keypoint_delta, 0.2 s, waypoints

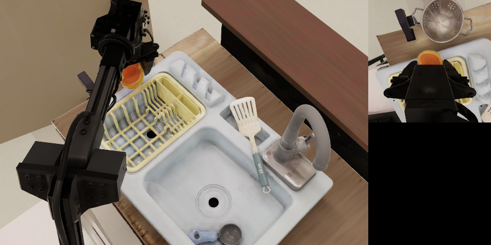R -95 611 440, -10 99 8, 91 6 41, 45. Camera 746, 0 88 48, 100 0 0

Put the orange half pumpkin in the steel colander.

R499498506541503521460497484
